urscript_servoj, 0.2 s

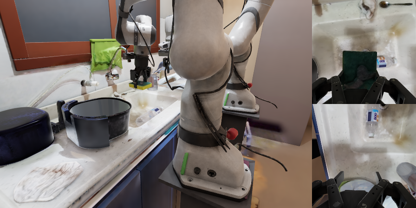R joints -6 -19 8 -158 -9 139 -82, 374 -321 161, 0 -15 -99, 100 0 0, 81. L joints 1 14 -39 -130 20 145 -45, 449 -35 134, 12 -3 -99, -14 -99 1, 70. Camera -123 747 384, 48 -80 -35, -86 -51 -1
servoj([-0.1091, -0.3292, 0.1416, -2.7625, -0.1573, 2.4220, -1.4392]) # right
rq_move(22) # right
servoj([0.0135, 0.2406, -0.6733, -2.2615, 0.3553, 2.5340, -0.7927]) # left
rq_move(52) # left

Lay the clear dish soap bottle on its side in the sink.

servoj([-0.1129, -0.3331, 0.1427, -2.7622, -0.1441, 2.4143, -1.4576]) # right
rq_move(21) # right
servoj([-0.0521, 0.3493, -0.6064, -2.2164, 0.4801, 2.5629, -0.8888]) # left
rq_move(169) # left
